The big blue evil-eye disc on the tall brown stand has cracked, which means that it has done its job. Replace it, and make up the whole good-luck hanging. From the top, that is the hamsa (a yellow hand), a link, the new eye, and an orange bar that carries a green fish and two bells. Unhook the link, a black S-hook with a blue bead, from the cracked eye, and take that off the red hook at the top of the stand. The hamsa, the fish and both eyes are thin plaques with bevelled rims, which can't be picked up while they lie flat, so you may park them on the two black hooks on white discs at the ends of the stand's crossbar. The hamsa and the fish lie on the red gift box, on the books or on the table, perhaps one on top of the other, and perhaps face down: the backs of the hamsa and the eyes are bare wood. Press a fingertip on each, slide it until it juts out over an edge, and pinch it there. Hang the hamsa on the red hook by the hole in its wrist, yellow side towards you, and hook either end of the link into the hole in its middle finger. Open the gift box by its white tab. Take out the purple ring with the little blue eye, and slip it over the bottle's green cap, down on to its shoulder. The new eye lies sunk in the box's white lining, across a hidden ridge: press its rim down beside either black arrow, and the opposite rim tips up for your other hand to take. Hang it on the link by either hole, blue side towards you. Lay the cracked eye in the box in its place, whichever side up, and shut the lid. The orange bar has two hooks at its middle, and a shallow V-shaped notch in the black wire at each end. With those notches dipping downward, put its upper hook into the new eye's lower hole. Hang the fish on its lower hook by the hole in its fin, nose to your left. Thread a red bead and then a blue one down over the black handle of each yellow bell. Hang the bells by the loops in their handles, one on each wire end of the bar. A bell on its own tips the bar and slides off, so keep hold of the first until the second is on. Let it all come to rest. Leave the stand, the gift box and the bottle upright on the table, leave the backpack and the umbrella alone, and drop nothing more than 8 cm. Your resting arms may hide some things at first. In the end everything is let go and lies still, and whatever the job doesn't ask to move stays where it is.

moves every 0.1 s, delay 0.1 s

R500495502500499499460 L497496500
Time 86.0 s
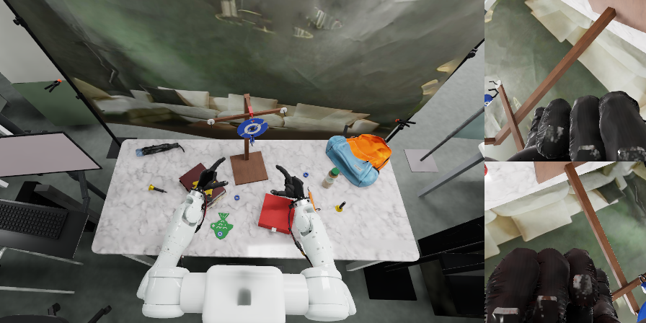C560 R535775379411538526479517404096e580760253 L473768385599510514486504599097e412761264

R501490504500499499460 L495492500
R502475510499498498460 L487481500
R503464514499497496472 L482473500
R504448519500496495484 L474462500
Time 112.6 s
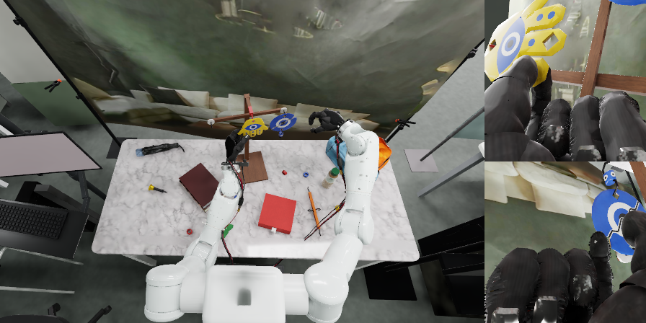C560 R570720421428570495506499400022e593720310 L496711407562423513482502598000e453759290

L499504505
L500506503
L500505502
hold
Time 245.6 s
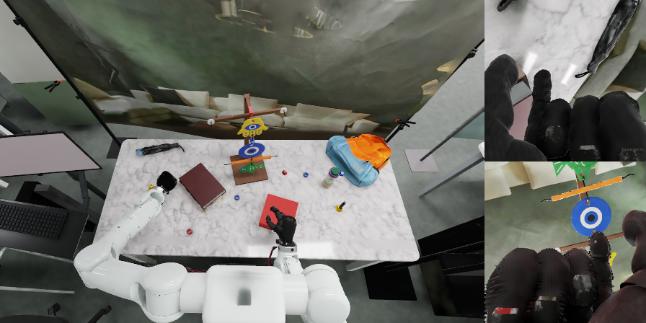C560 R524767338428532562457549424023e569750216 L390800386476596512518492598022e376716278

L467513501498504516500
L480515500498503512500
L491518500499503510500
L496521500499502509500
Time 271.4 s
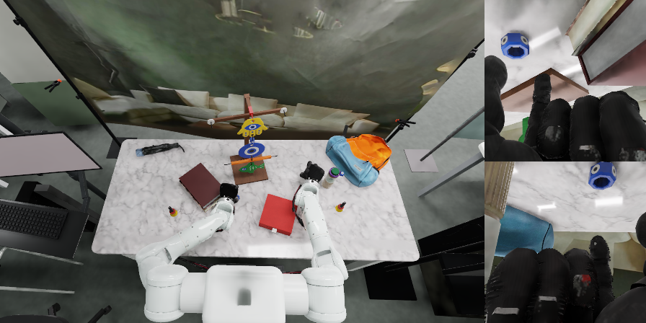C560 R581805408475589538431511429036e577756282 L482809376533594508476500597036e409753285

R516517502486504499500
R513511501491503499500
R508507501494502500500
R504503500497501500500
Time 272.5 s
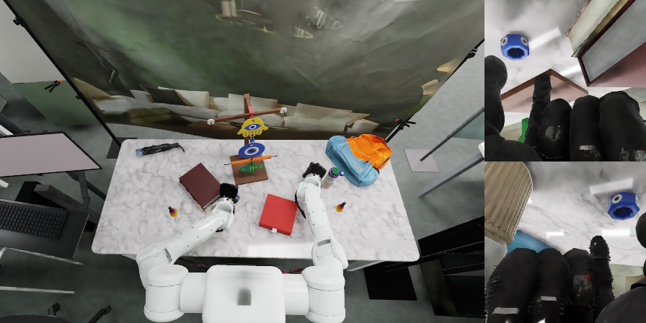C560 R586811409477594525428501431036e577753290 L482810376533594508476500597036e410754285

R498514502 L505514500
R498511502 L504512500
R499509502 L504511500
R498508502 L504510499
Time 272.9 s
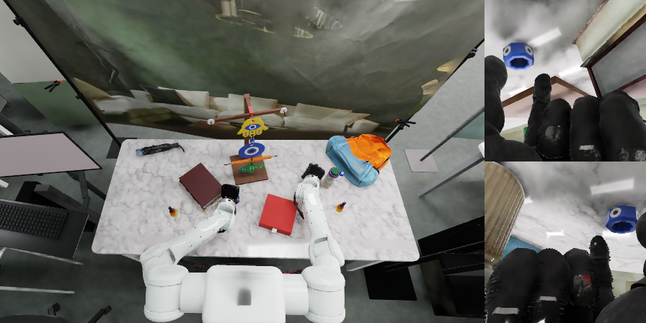C560 R585816410477594525428500431036e574753292 L484815377533594508476500597036e412755285

R499505501 L503507499
R499504502 L503506499
R498505502 L503506500
R498506502 L503508499
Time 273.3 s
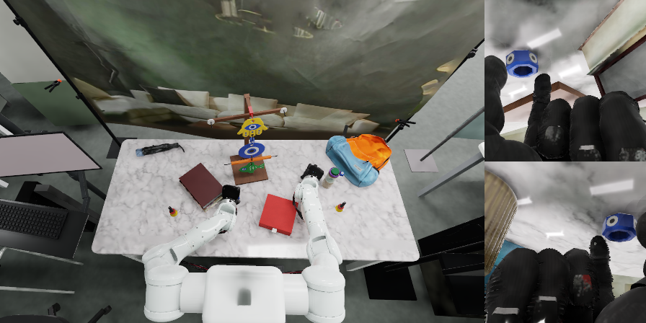C560 R585818411477594525428501431036e572753294 L484817377533594508476500597036e414756284

R498506501 L503507499e507505496
R499503501 L502504499e505504496
hold
hold
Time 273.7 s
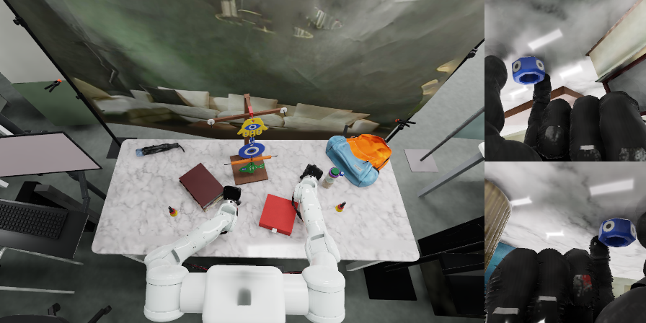C560 R584819411477594525428501431036e571753295 L485819376533594508476500597036e416757284

hold
R500501500500500500495 L500500500500500500495
R500501500500500500495 L500500500500500500495
R500501499500500500489 L500500500500500500489
R500501499500500500489 L500500500500500500489
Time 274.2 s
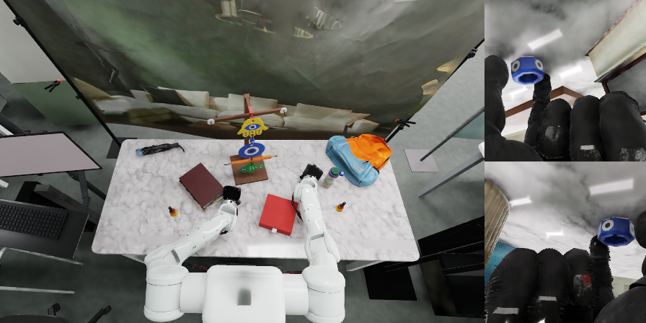C560 R584819412477594525428501430028e571753295 L485819377533594508476500597028e416757284

R501501499499500500489 L500500500500500500489
R501501499499500500489 L500500500500500500489
R501501499500500500495 L500500500500500500495
R501501499500500500495 L500500500500500500495
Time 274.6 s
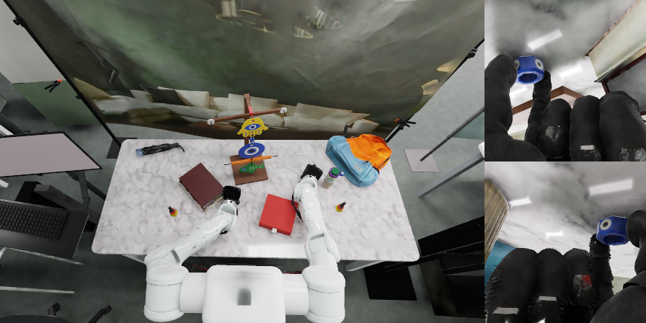C560 R584819412476594525428500430027e571752295 L485819377533594508476500597025e416757284

R502501498500500500495 L500500500500500500495
R502501499500500500505 L500500500500500500505
R502501499
R502501499
R502501499
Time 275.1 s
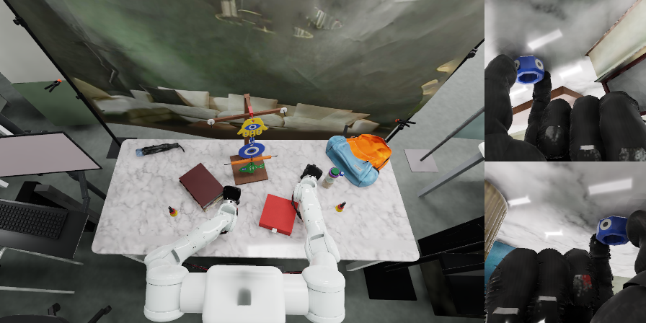C560 R584819412476594525428501430027e572753294 L485819377533594508476500597025e415757284

R502501499
R502501498
R502501499
R502501499
R502501499
R502501499
R502501499
R501501499
R501496499 L500495500
R501491499 L500490500
R501480499 L499478501
R499470499 L497469501
R499459495 L495461500
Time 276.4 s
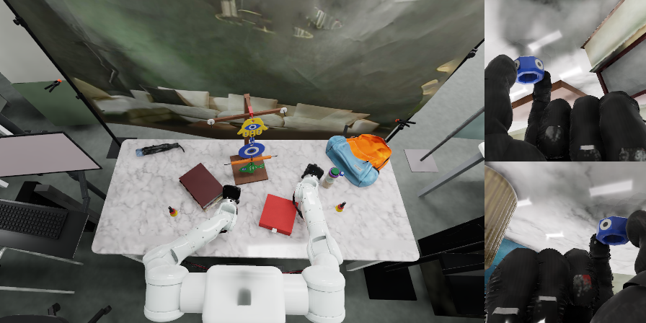C560 R585815410476594524428499431027e574753292 L485814376533594507476501597025e413756284

R497452491 L492459499
R497442487 L485463498
R496435485 L479468497
R499433482 L464477492e470487482
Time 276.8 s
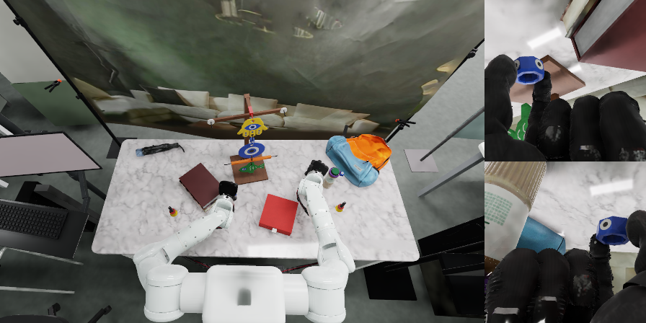C560 R585792405476594524428499431027e586751285 L479799375533594507476501597025e403750283

R501434480 L452481488e463482473
R512446474 L440490484
R520457470 L438493483
R533476462 L436496482
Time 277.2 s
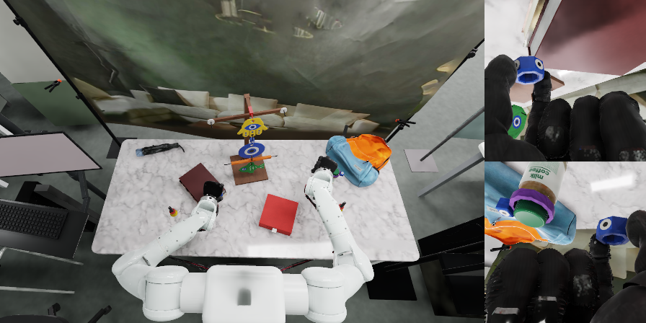C560 R590772395476594524428500430027e598745275 L458794370534594508476501597025e389741273

R541486458 L436496483
R548495454 L436497483
R549498453 L436497482
R547502456 L436497482
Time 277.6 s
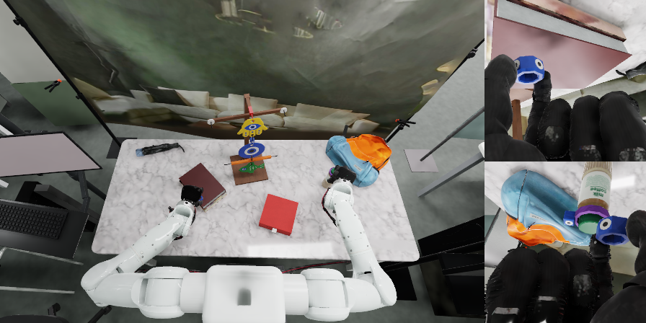C560 R607768377475594525428500430027e607739257 L434792364534594508476500597025e377723264

R544506459 L437497482
R534514468 L442499484
R526520475 L448500485
R514531485 L459500488
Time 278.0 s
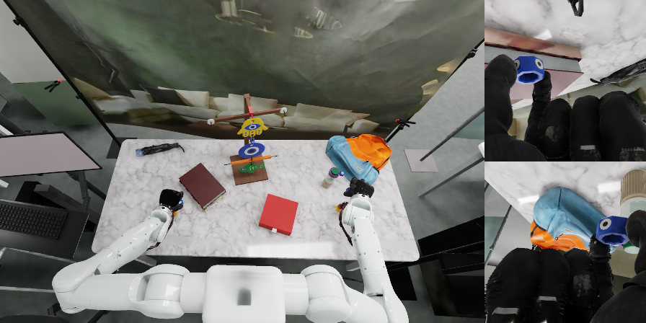C560 R621773365476594525429501430027e607736243 L412790358535593509476500597025e371702262

R508537491 L466501489
R501538496 L478501492
R499535498 L485501495
R498523501 L494501497
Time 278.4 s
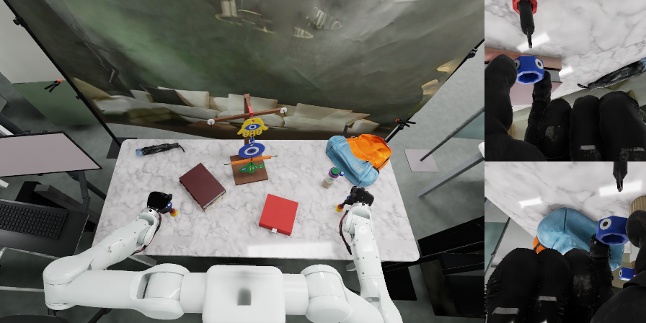C560 R623787362477594525428501431027e604739240 L402790356533594508476500597025e370692264

R497515500 L497501498
R498506501
R498502501
R498499502
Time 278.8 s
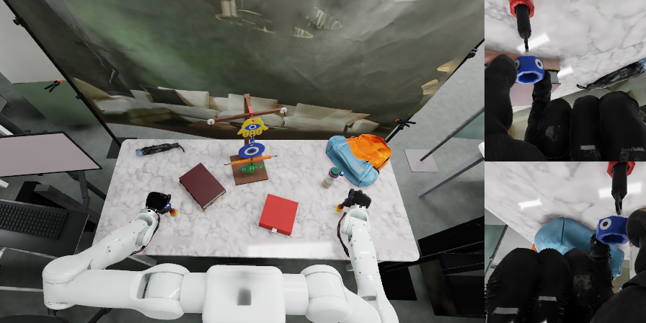C560 R623791362476594525428500431027e603741241 L402790355533594508476500597025e370691264

R497499501
R498499501
R498499501
R498499501
R498499501
R498499501
R498500501
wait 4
R498502499502500502500 L500501500501500496500
R496505499504500504500 L500502500503500493500
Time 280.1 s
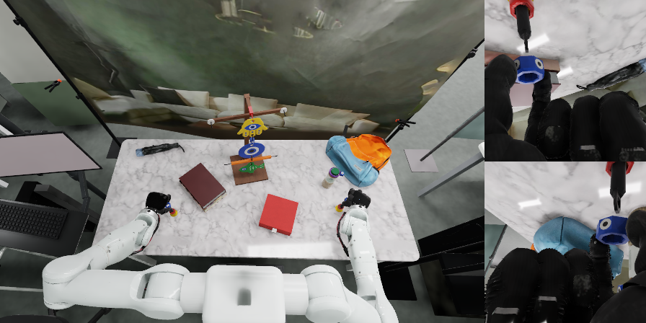C560 R622791363476594525428501430027e603741241 L402790355534594508476500597025e370692264

R498510498502500503500 L498504500503500493500
R501513497 L499504499502500493500
R501514498 L499506499501499494500
R501514499 L499509499501500496500
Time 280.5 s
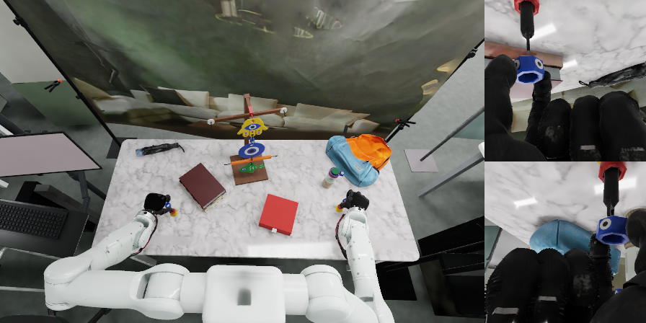C560 R622795362473592528429500430027e600743241 L401791355544589511476499597025e370695263

R501516500 L500511500
R501518500 L500512500
R500521499 L501511500
R500521499 L500510501
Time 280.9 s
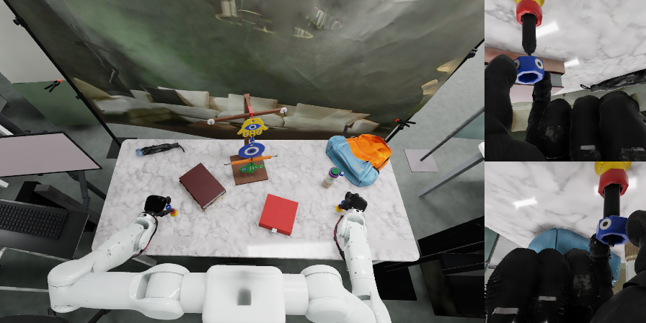C560 R622801362473592528429501430027e599745242 L401796355545588511476500597025e370700262

R500515499 L500506502
R500506500 L500508502
L501510502
L501510501
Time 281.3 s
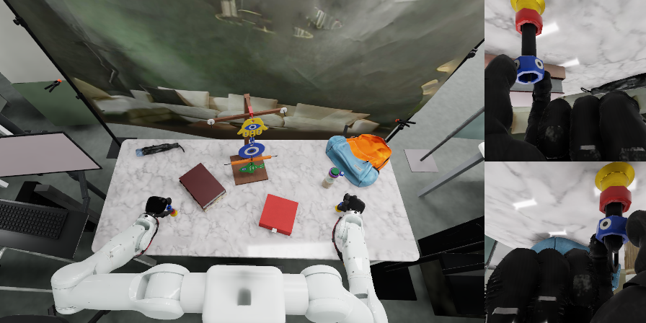C560 R622805362473592528429500430027e598747243 L401800355545588511477499597025e371704260

L500508502
L500507501
L501507501
L501508501
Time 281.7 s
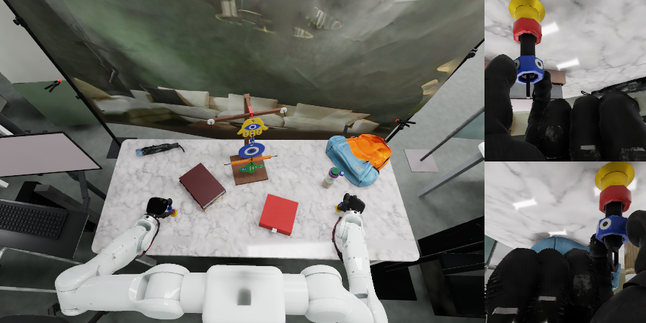C560 R622805362473592528429500430027e598747243 L401803355545588512476499597025e371708259

L501508501
L500505500
L500502500
hold
